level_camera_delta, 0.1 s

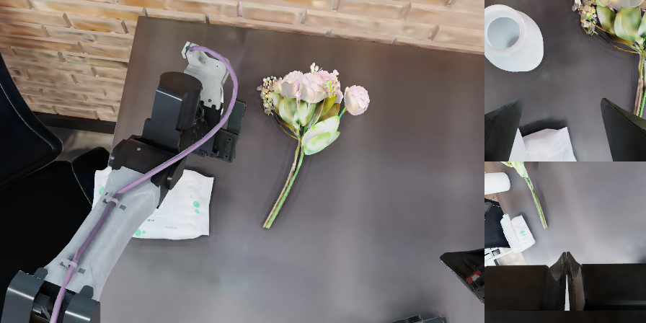R 308 885 134, -32 67 67, 56 71 -43, 0. L -47 940 361, 37 69 62, 91 -14 -39, 81. Camera 1056, 0 95 30, 100 0 0

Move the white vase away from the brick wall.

R500500500500500500500 L465486510515491511506
